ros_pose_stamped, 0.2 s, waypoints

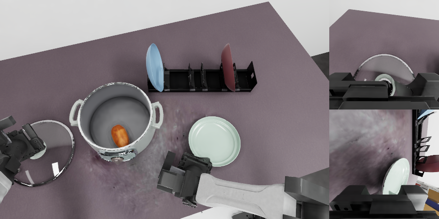R 219 -183 37, 55 -39 -74, 55 -49 67, 29. L 458 398 54, 68 14 -72, 20 -98 0, 65. Camera 140 -1 776, 40 -13 -91, -30 -95 0
right_pose: {position: {x: 0.2185, y: -0.1833, z: 0.0369}, orientation: {x: 0.844, y: 0.394, z: 0.180, w: 0.315}}
right_gripper: {position: 0.0289}
left_pose: {position: {x: 0.4584, y: 0.3985, z: 0.0543}, orientation: {x: -0.923, y: -0.095, z: -0.372, w: 0.036}}
left_gripper: {position: 0.0651}

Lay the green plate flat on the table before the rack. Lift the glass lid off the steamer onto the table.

right_pose: {position: {x: 0.2186, y: -0.1834, z: 0.0370}, orientation: {x: 0.844, y: 0.394, z: 0.180, w: 0.316}}
right_gripper: {position: 0.0302}
left_pose: {position: {x: 0.4544, y: 0.3972, z: 0.0513}, orientation: {x: -0.928, y: -0.096, z: -0.358, w: 0.036}}
left_gripper: {position: 0.0737}
